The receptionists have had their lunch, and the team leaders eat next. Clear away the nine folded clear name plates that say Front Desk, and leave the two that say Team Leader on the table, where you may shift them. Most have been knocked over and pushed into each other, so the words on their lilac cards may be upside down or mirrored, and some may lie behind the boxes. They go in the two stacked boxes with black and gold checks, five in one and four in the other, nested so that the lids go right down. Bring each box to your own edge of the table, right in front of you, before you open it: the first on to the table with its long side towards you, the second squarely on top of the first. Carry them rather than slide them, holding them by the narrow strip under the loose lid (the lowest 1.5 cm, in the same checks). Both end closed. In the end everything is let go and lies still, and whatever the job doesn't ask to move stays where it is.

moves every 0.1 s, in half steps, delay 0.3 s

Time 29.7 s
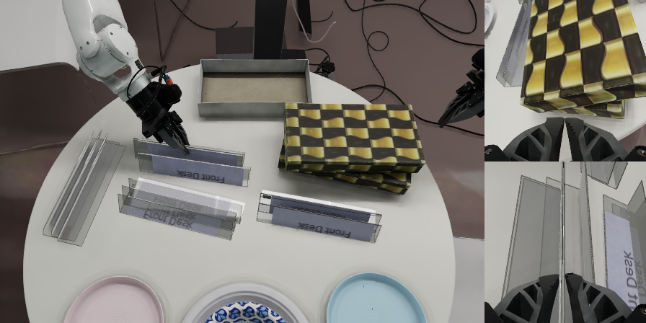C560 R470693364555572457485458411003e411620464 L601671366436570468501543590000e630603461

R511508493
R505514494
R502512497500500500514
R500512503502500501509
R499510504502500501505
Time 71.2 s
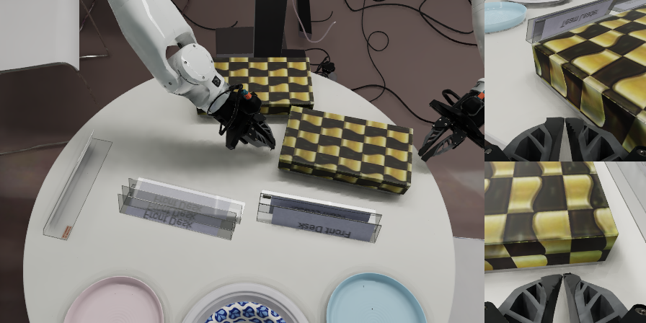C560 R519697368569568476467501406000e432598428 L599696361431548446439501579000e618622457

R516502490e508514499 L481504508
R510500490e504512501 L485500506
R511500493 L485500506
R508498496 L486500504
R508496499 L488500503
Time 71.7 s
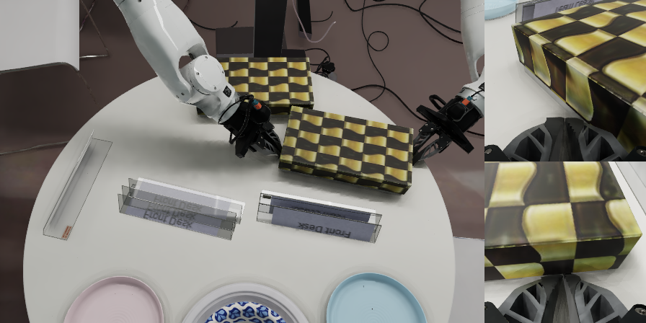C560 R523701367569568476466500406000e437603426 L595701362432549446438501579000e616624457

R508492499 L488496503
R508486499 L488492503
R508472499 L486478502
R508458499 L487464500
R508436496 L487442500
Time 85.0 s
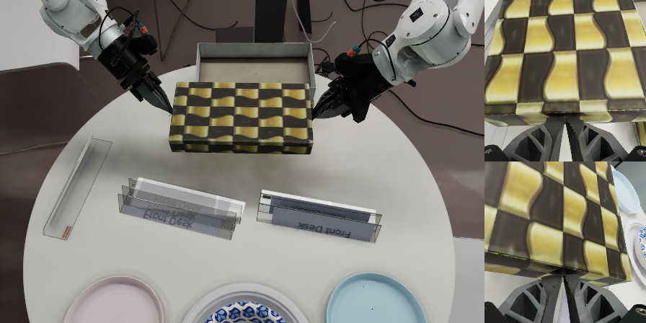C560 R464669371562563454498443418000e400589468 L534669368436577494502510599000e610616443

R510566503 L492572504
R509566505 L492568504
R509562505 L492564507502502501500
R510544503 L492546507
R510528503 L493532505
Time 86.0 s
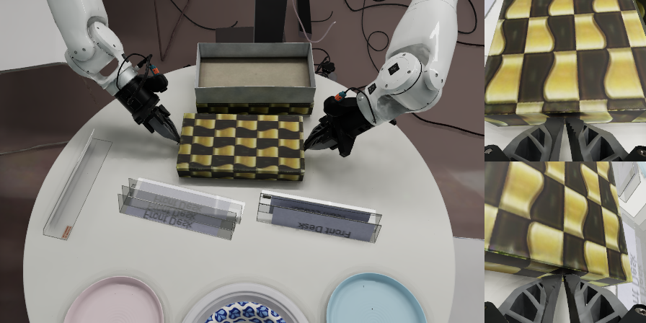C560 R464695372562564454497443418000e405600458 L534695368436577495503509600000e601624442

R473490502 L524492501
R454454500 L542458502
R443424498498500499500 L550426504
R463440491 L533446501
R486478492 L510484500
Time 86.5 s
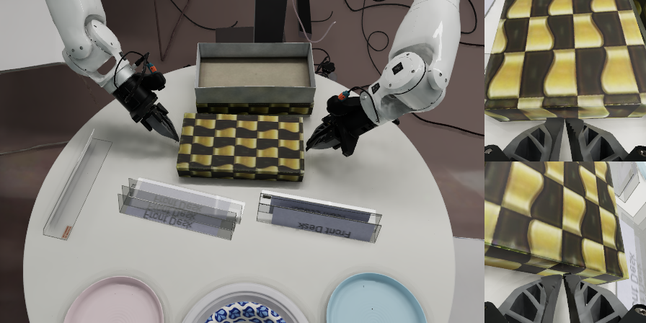C560 R461694373562564454497444417000e404599460 L537693368436577496504509599000e603623443

L502504504
R495498496 L503504502
R495498496 L503504502
R494498495 L503504502
R494498498 L503504502
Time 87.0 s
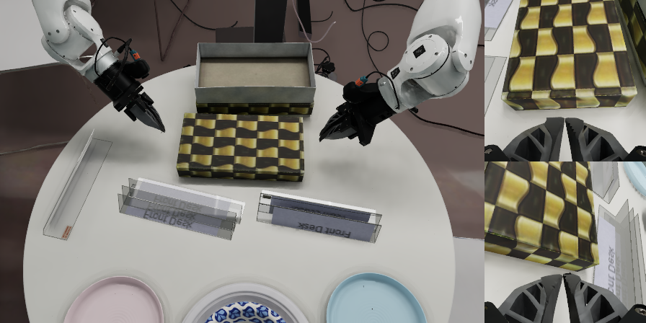C560 R456685373563563454497443418000e401595464 L541685368436577495504510599000e608620444

R494500498 L504502501
R497500498 L503502500
hold
hold
hold
hold
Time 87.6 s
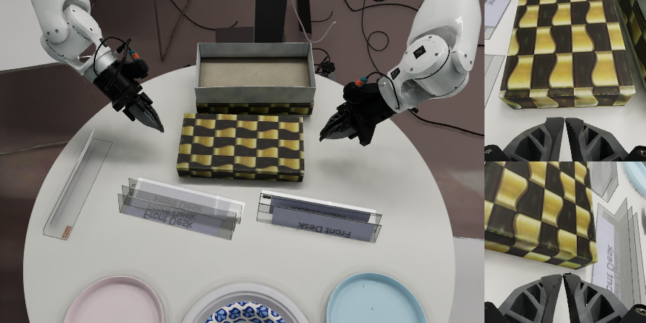C560 R456685372563563454497443418000e401595464 L542685368436577495504509600000e608620444

R500470464507508501524
R499440430513518500524
R503432416508518499532
R500456429510514500517
R500480459507508501509
R500492459503508500508
R497508459507510501507
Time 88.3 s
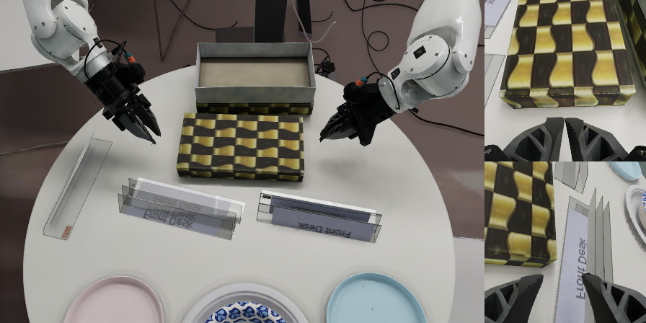C560 R455676360557567453488450414033e403594460 L542685368436577495504509600000e608620444

R501506460507508501500
R497504478
R498504480502504501500
R501508480
R502508481503502500500e511516486
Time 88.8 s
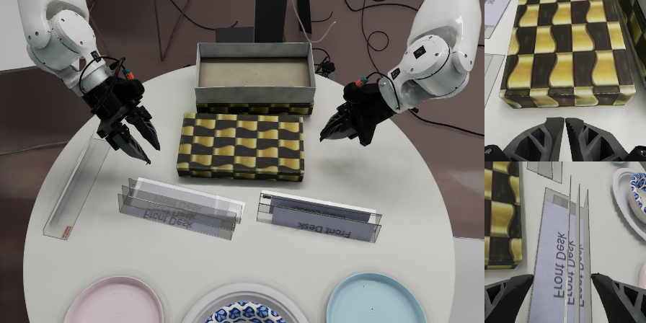C560 R455675350553570452481454413044e407594452 L542685368436577495504509600000e608620444

R498508486503504500500e510516490
R500508487
R502508488503502500500
R502508488
R500508487503504500500
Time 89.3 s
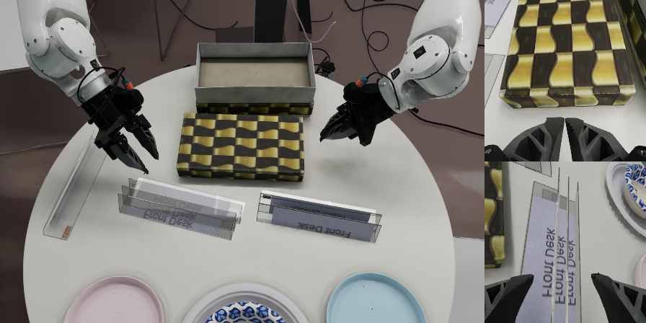C560 R455676345552571451479455413044e410596449 L542685368436577495504509600000e608620444

R501506496
R502504501
R500504503
R502504501
R500502503
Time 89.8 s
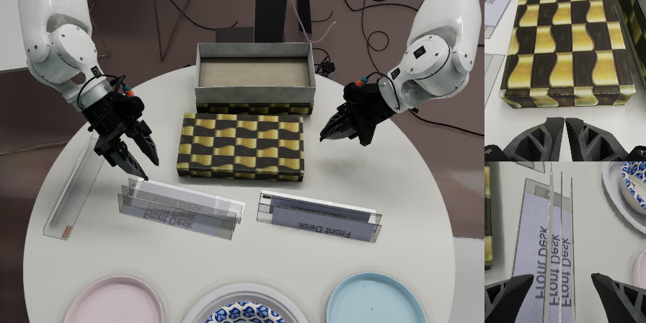C560 R455677342551571451477457413044e412598446 L542685368436577495504509600000e608620444

R503502502
R503502502
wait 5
R516520487500498500506
R530542472500498500506
R536552467500500500505
R529554467
R526552467
R526550467
R518542471502502501496
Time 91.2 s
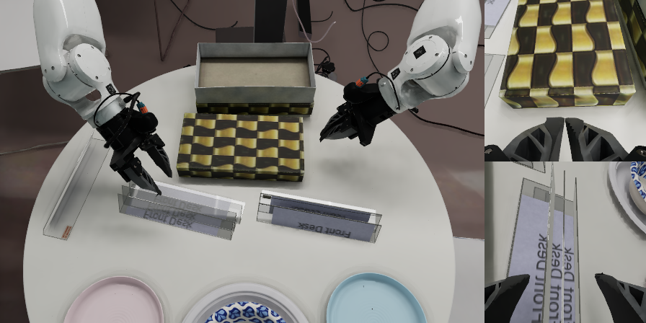C560 R462685337552571452478457412050e419602440 L542685368436577495504509600000e608620444

R514532476
R499516479499502502483
R492506484499502502485
R490502484500502500477
R495502483500502500485
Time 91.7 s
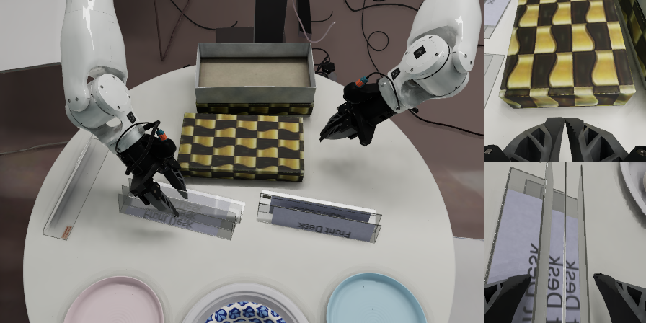C560 R468695331552571453478458412044e432610432 L542685368436577495504509600000e608620444

R493500487499502502480
R493498489500500500487
R495498491500500500486
R495500493499502502492
R495498496499502502493
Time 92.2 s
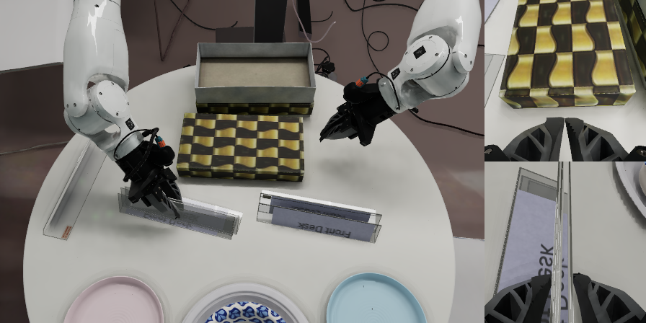C560 R467695327552571452477457412010e437611430 L542685368436577495504509600000e608620444

R496496499500500500494
R496472499
R495450496
R499416494
R504400495
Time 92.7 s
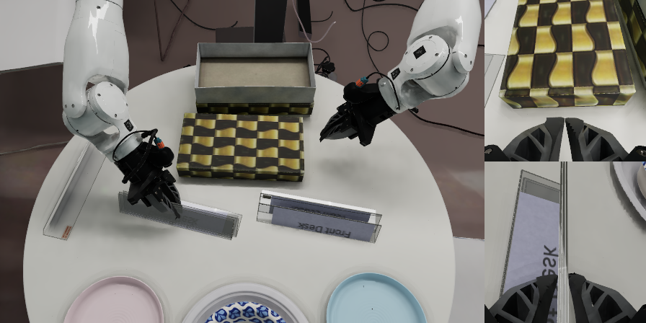C560 R467695327552571452477458412007e438611429 L542685368436577495504509600000e608620444

R504430495
R505474497e489498507
Re499508504
R497496498
R495494496
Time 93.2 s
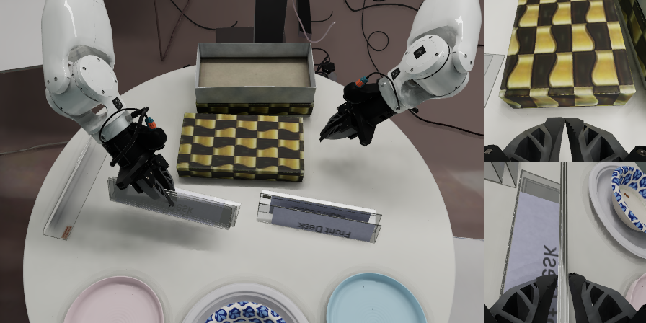C560 R467679327551571452477457412007e428602432 L542685368436577495504509600000e608620444

R495494496
R497496498
R497498498
hold
hold
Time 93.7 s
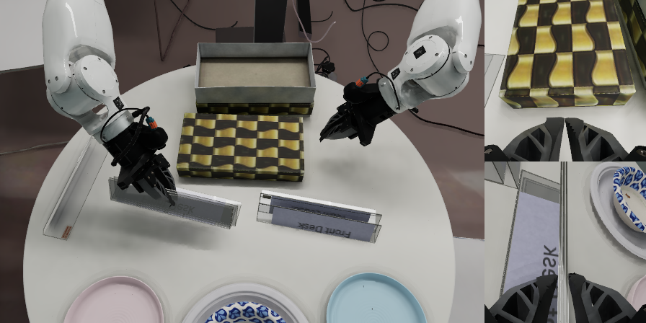C560 R467679327552571452477458412007e427603432 L542685368436577495504509600000e608620444

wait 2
R518470529500496500494
R537442560500494500494
R549426577500490500494
R556430580500488500494
R552430579500488500494
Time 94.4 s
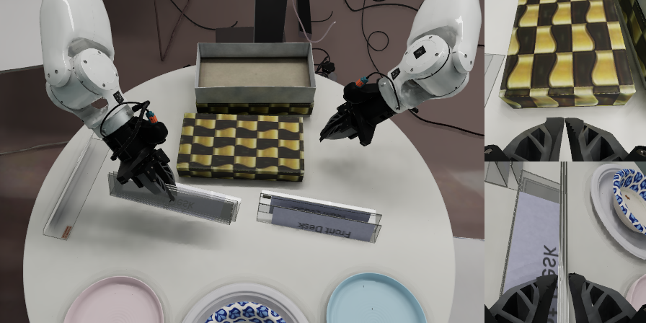C560 R468675330551571452478457412007e423601435 L542685368436577495504509600000e608620444

R550430578500490500494
R545434572498490499494
R543440568498490499494e475492539
R537456563500492500494e479498532
R538466558501492498494
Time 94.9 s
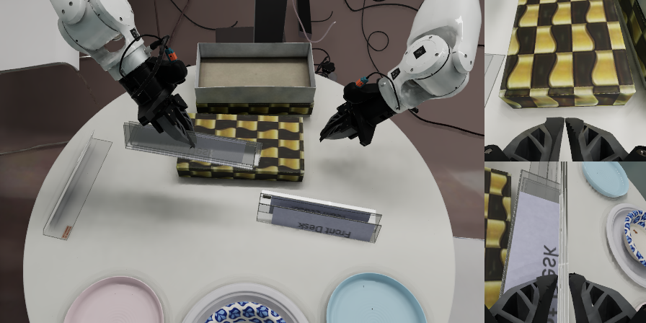C560 R479657349554572456484457411007e410592448 L542685368436577495504509600000e608620444

R535482561501492498494
R535484561500494500494
R535494561500494500494
R537500563500492500494
R534512563501494498494
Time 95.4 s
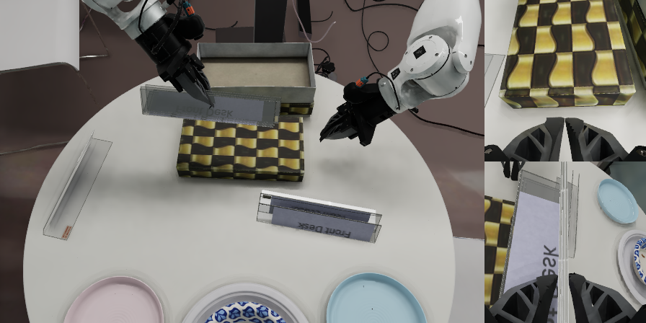C560 R487648364557572460490457410007e405590456 L542685368436577495504509600000e608620444

R536522564501494498494
R533530565503494500494
R533530565502494501494
R531530563502494501494
R533530565503494500494
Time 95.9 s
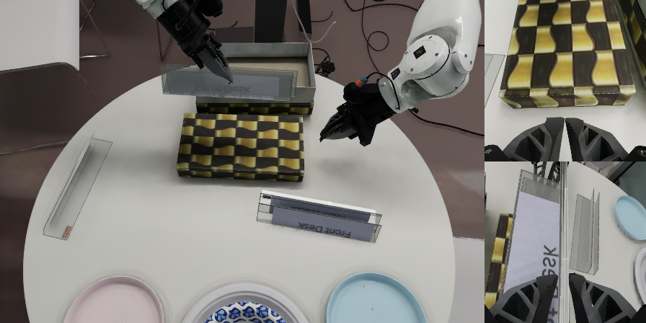C560 R496649378560571462494456410007e402590461 L542685368436577495504509600000e608620444

R533532562503494500494
R531534563503494500494
R528542558e499524507
R525550553502496501494e502526504
R519558538
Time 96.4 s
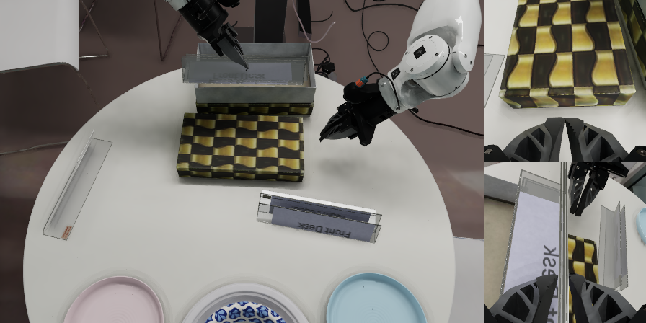C560 R504655392561571464498456410007e402592463 L542685368436577495504509600000e608620444

R516564528
R506572518
R501574511
R496578518509498502493
R493572522510498503493
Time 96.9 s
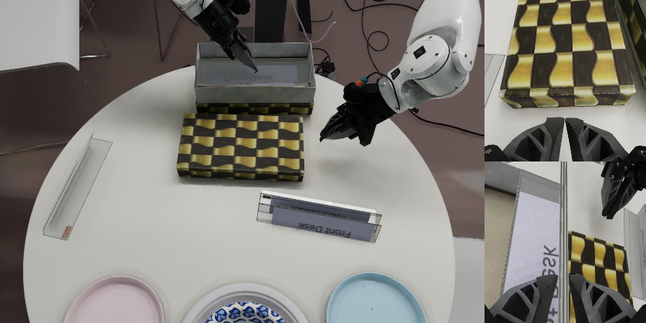C560 R509667400562570464500455411007e402597463 L542685368436577495504509600000e608620444

R500528503
R501522506
R502512507502500501514
R501508508502500501506
R501506508
